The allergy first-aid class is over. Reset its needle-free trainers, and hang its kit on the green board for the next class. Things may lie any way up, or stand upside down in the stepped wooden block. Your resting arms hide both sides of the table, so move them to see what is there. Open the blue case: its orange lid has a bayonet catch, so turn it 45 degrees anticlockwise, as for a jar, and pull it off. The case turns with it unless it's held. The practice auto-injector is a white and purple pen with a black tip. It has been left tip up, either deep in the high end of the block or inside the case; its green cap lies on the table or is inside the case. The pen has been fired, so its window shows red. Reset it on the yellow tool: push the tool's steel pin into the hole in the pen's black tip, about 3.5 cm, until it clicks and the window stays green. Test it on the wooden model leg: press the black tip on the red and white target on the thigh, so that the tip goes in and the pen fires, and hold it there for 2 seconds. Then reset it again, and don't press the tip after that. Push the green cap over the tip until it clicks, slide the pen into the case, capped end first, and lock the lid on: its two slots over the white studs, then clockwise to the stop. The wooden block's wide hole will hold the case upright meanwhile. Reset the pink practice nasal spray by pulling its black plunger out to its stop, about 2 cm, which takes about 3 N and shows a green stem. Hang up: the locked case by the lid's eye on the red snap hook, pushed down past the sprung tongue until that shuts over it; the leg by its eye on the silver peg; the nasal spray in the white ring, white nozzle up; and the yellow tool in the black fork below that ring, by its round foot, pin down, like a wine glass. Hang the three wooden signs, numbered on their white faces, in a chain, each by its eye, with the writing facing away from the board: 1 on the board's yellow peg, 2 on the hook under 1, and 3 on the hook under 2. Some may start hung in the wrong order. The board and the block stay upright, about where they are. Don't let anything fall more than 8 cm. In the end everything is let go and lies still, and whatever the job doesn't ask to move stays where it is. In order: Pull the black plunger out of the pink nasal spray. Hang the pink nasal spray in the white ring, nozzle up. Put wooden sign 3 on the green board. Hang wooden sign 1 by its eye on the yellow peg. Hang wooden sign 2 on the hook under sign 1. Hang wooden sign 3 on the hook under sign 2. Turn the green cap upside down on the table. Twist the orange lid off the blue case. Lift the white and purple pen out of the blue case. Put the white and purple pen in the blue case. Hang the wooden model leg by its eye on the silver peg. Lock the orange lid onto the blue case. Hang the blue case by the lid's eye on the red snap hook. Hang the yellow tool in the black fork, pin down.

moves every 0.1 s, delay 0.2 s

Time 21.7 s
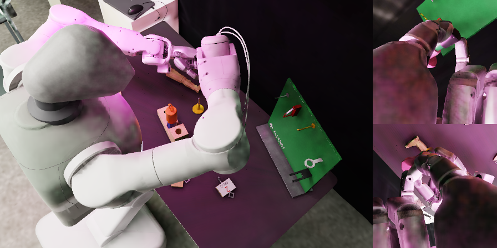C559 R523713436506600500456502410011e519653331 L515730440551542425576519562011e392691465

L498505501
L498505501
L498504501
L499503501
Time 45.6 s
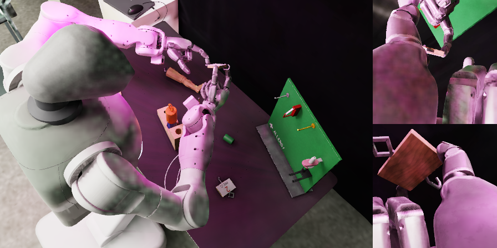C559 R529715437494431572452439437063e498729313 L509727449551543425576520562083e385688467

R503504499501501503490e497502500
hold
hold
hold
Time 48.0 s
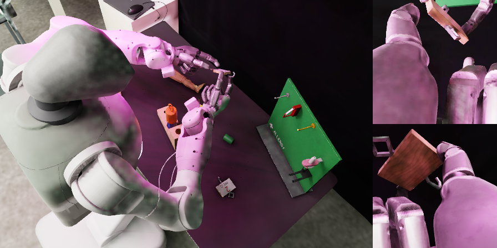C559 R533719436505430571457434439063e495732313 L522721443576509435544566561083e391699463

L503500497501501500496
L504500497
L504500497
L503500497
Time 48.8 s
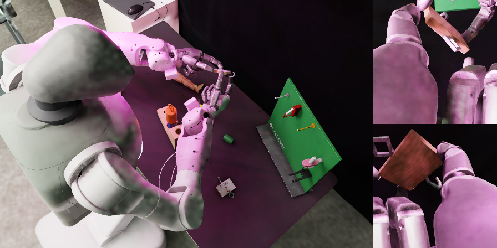C559 R533719436505430571457434439063e495732313 L525721440575510434545566561081e395700462

L503500497
L503500498
L503500498
L503500498
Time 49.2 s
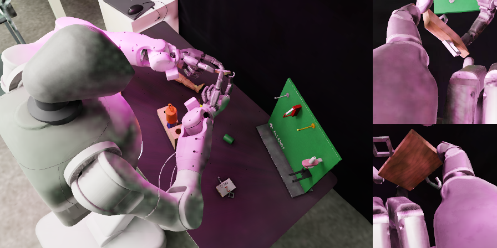C559 R533719436505430571457434439063e495732313 L526721439574510434545566560081e396700462

L503500498
L502500498
L501500499500501500460
L501500500500501500460
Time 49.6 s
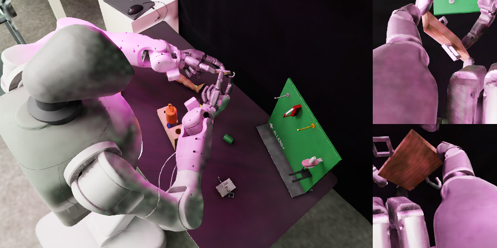C559 R533719436505430571457434439063e495732313 L528721438574510434545566560081e397700461

L500500500500500500460
L500499500500500500460
L500499500500500500460
hold
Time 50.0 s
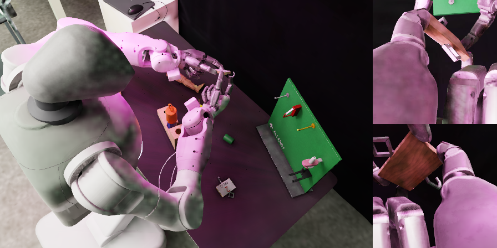C559 R533719436505430571456434439063e495732313 L528721438574510434545566560062e397700461

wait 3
R500500500500500500525
R500500500500500500525
R500500500500500500519
hold
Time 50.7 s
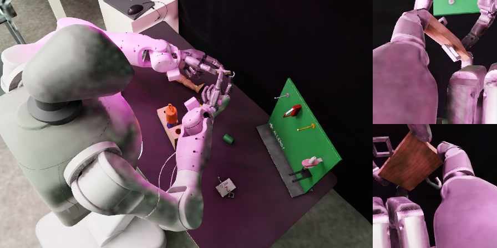C559 R533719436505430571457434439072e495732313 L528721438574510434545566560062e397700461

hold
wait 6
R500509491e498501492
R498524476e495502479
R498526474e494502478
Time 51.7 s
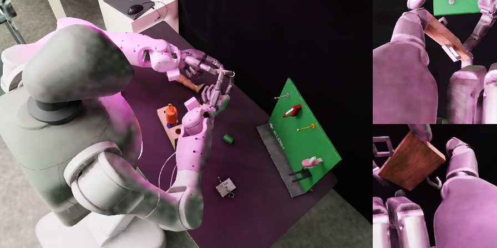C559 R533720435505430571457434439083e494732313 L528721438574510434545566560062e397700461

R499513487e497501489
R500502497
hold
hold
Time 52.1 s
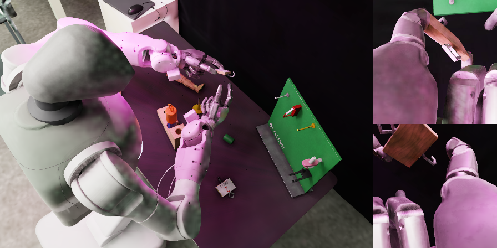C559 R532727427505430571457434439083e493733306 L528721438574510434545566560062e397700461

hold
R503501500499501503500e499501499
R508505500498501511500e496503498
R513512499497499520500e492505497
R515516498497498528500e488507495
R511518496498496535500e485508494
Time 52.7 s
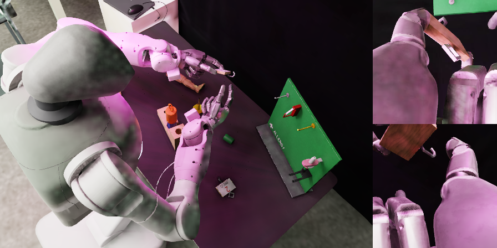C559 R535729427514433573465428440083e491734306 L528721438574510434545566560062e397700461

R503516494501492540500e482509492
R494511493504488542500e481508492
R486502491508486540500e481507491
R481491488511485537500e481507491
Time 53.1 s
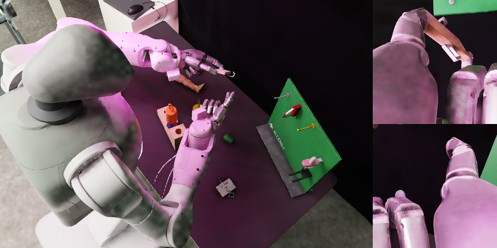C559 R539736425540450577515421440083e485737303 L528721438574510434545566560062e397700461

R480483487513485533500e482506492
R482478486513487527500e485504493
R486480488511490519500e489503494
R492488492507494511500e493502497
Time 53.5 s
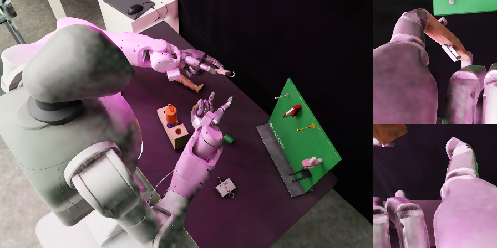C559 R531731420547461579565454439083e477740299 L528721438574510434545566560062e397700461

R497495497502498504500e497501499
hold
hold
hold
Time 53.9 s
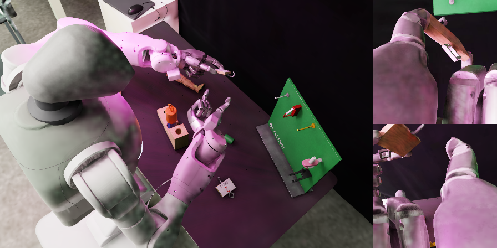C559 R528726417546461579575469441083e475740298 L528721438574510434545566560062e397700461

hold
L501500500501500499490e501500500
L502497500505501498490e502499500
L504493501509502496490e503497501
L506489501513503493490e504495501
L507486500517504491490e506493501
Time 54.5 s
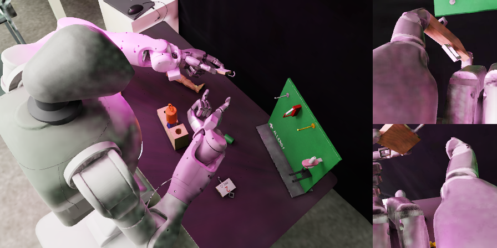C559 R528726417546461579575469441083e475740298 L528720438574512433547562563062e398699461

L507484499520505490490e506491502
L507482497523506490490e507490502
L507482495525507489490e508490502
L507482492527509488490e509489501
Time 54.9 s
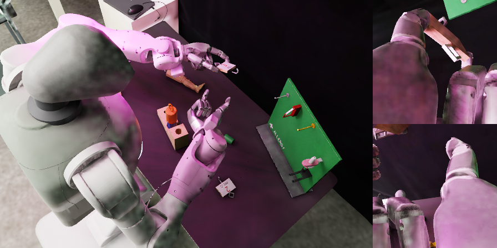C559 R528726417546461579575469441083e475740298 L531714438571521433558535573062e400696462

L505483490528511488490e509487501
L504486488530512489490e509486501
L503490487531512490490e509486501
L501493487531513490490e508485501
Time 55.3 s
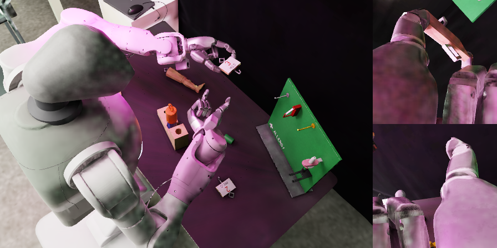C559 R528726417546461579575469441083e475740298 L534706435567537435572492569062e404691463

L499497488531513492490e507485501
L498502489530513494490e507485500
L497505492530513495490e507485500
L496508496529513496490e506486500
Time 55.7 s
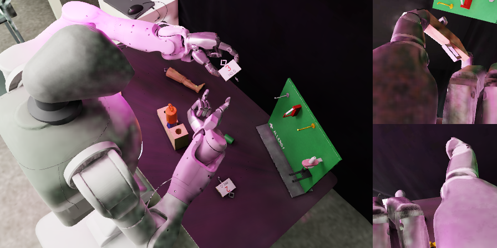C559 R528726417546461579575469441083e475740298 L534704430561558446579455541062e407684463

L496509499527512497490e506487499
L496510501524510499490e505488499
L496510504521509500490e504489499
L497510506519507500490e504491499
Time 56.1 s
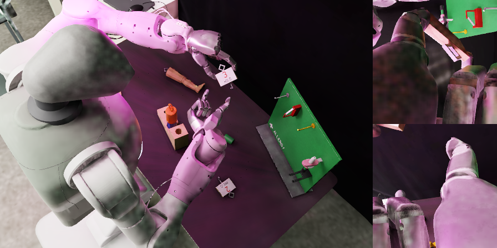C559 R528726417546461579575469441083e475740298 L532708428556575464581441502062e410679463

L497508505515505500490e503493499
L498505504511504501490e502495499
L499503503506503501490e502497499
Le501498500
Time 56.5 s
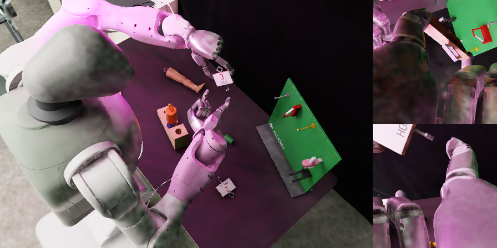C559 R528726417546461579575469441083e475740298 L531712431553582480580444480062e411675463

hold
hold
hold
hold
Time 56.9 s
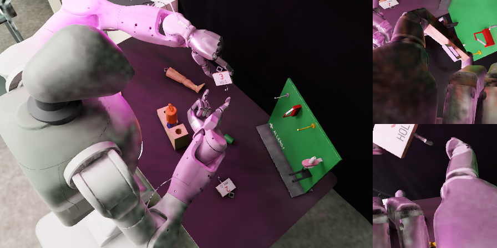C559 R528726417546461579575469441083e475740298 L531712431552583482580445476062e412673462

L501504495509503500490e505491498
L503511490529510502490e517472491
L504511494543513503490e523459485
L504505502535510502490e517466486
L502500503514504500490e507485493
hold
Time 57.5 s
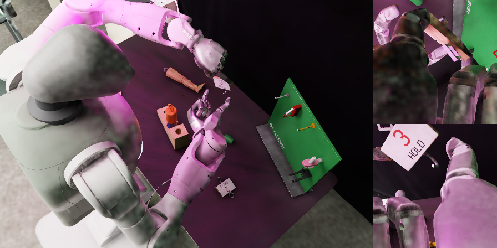C559 R528726417546461579575469441083e475740298 L532716430549586517575468442062e418663459

hold
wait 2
R502498503
R504496506
R505496507
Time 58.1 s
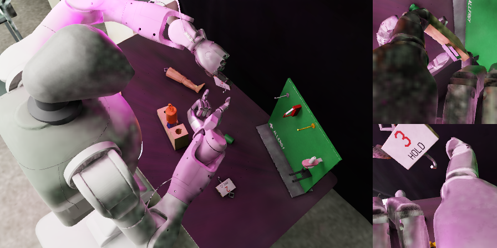C559 R528726417546461579575469441083e475740298 L532716430549585518575469441062e419660458

R504497506e516493497
R503497505e517492494
R505497503
R504497504
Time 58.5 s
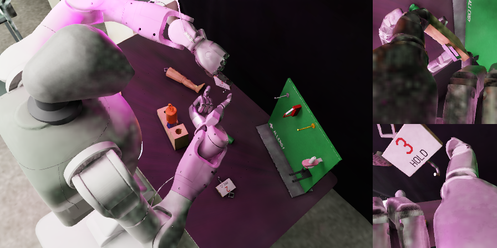C559 R530724420546461579575470441083e479739300 L532716430549585518575469441062e419660458

R503498504
R502498503e509495498
R502498503e511494497
R503499502500501499500
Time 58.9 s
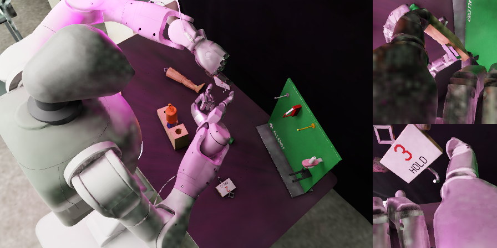C559 R531723422546461579575469441083e482738301 L532716430549585518575469441062e419660458

R502499502501501499496
R502499502
R501498502
R501498503e508496499
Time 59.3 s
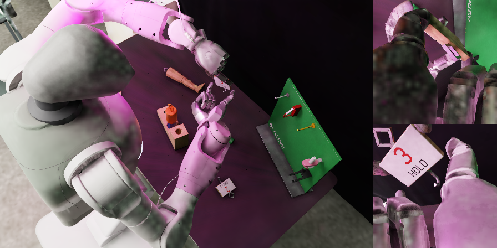C559 R532723423547460579574469440081e484737300 L532716430549585518575469441062e419660458

R502499503e509495499
R503498502
R502498502
R502499502
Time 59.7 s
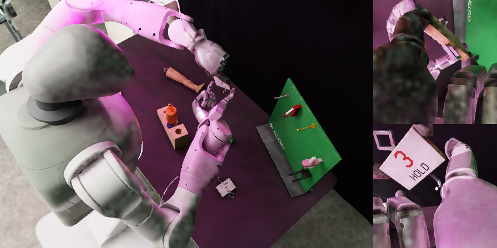C559 R532722424547460579574469440081e486736301 L532716430549585518575469441062e419660458

R502499502
R501498503
R501499502
R501500500500500500460e505497498
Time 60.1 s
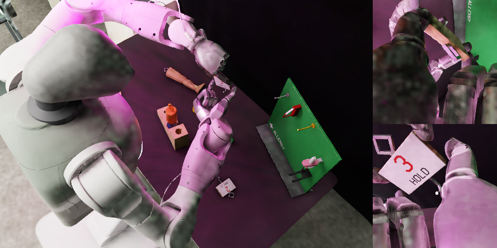C559 R533721425547460579574469440081e487735302 L532716430549585518575469441062e419660458

R500500500500500500460e505497497
R500500500500500500460
R500500500500500500460
R500500500500500500460
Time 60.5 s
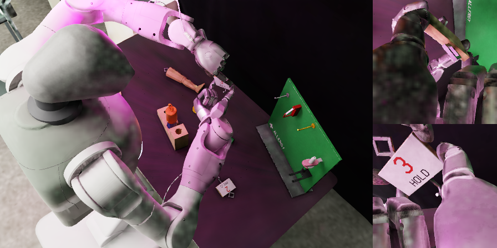C559 R533721425547460579574469440063e488735302 L532716430549585518575469441062e419660458

hold
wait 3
L500500500500500500526
L500500500500500500526
L500500500500500500521
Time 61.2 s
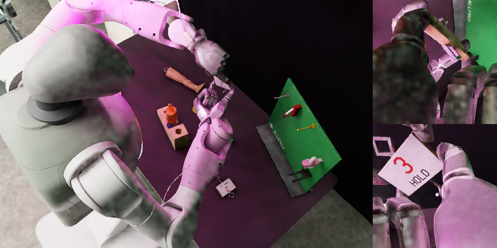C559 R533721425547460579574469440063e488735302 L532716430549585518575469441062e419660458

hold
hold
hold
hold
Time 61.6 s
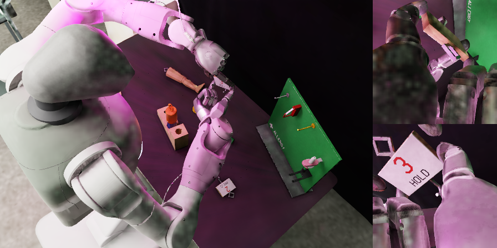C559 R533721425547460579574469440063e488735302 L532716430549585518575469441083e419659458

L496492498
L491484496
L488478496
L486475496
L492485498
L498497501
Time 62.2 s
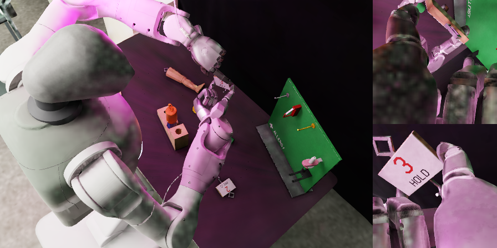C559 R533721425547460579574469440063e488735302 L528709428549585518575469441083e415656459

hold
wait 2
R513500498502505502490e498502503
R544502491508516506490e492507511
R573511478513528512490e485511519
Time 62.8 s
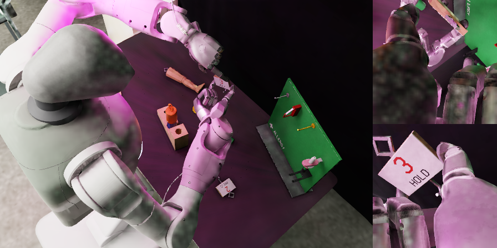C559 R535721425548460578573470439063e488735302 L526707428549585518575469441083e413655459

R581525465514534516490e481512522
R568535461511531515490e482510521
R540528472506520511490e488506514
R513512489502507505490e495502505
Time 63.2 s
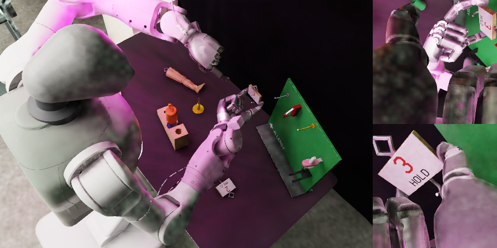C559 R565729413582461542544495410063e482739309 L526707428549585518575469441083e413655460

R501502498
hold
hold
hold
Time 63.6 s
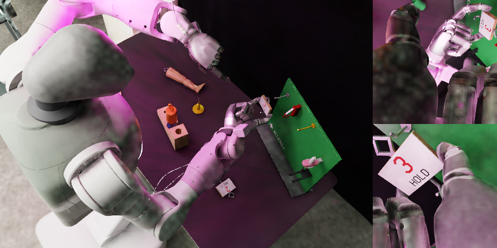C559 R572734408589466531533501406063e480740312 L526707428549585518575469441083e413655460

R504500502
R508499503
R508498503501500499490
R507499502
R507498502
R506498502
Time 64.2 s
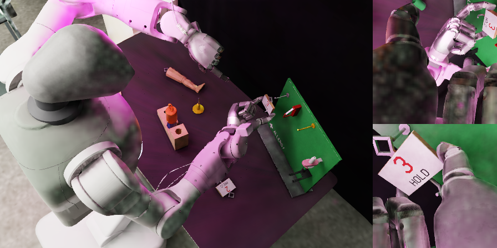C559 R575733409589466531533501406063e482740313 L526707428549585518575469441083e413655460

R505499502
R505500502
R504501502
R504501502
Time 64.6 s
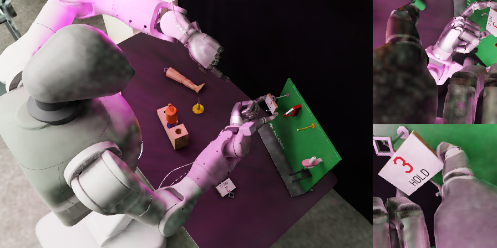C559 R578733410589465530533501406063e483739315 L526707428549585518575469441083e413655460

R504501502
R503501501
hold
R502499501
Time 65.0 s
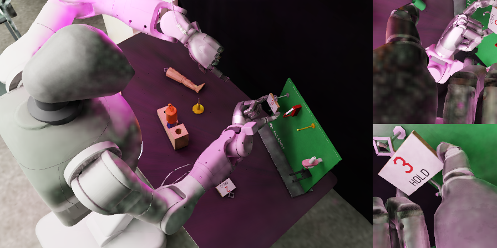C559 R579734411589465531533501406063e485738316 L526707428549585518575469441083e413655460

R503499502
R503500502
R503500501
R503500501
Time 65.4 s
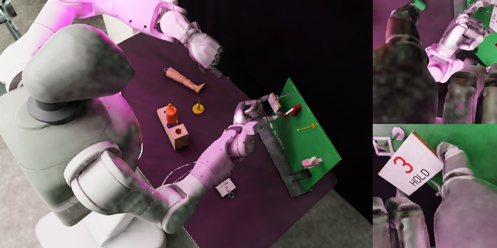C559 R580734411589465530533501406063e486738317 L526707428549585518575469441083e413655460

hold
R501501501
R501502501
R501502501
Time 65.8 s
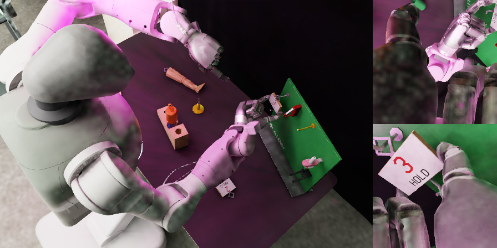C559 R582734411589465530533501406063e486737318 L526707428549585518575469441083e413655460

R501503501
hold
hold
hold
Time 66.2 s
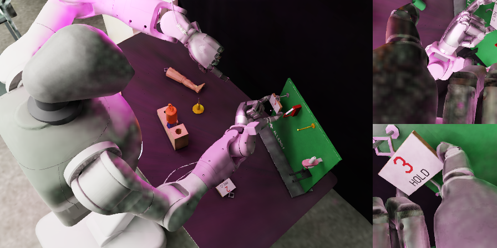C559 R582735412589465530533501406063e487737318 L526707428549585518575469441083e413655460

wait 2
R499500500500500499525
R499500500500500499525
R500500500500500500519
hold
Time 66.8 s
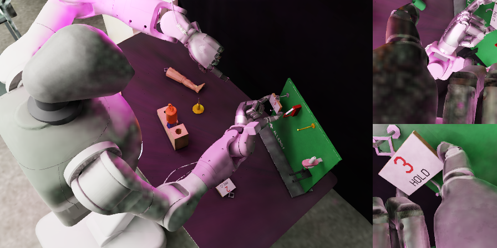C559 R582735412588465530533501406072e487737318 L526707428549585518575469441083e413655460

hold
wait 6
R490505496e493504493
R471513490e479510482
R468514489e476511480
